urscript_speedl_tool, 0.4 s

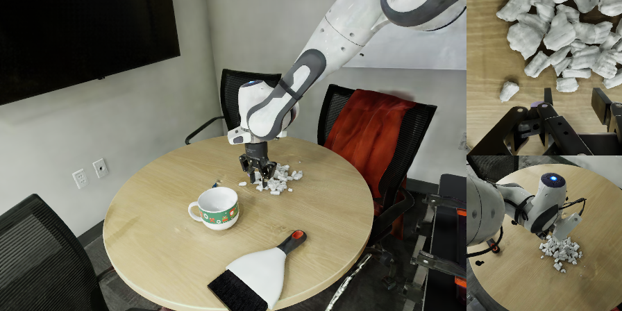R 30 545 782, 0 100 -2, 78 -1 -63, 47. Camera 581, -5 48 87, 99 11 0

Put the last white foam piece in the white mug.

speedl(in_tool([0.001, 0.004, 0.029, 0.00, -0.01, 0.00]), a=5)
rq_move(119)
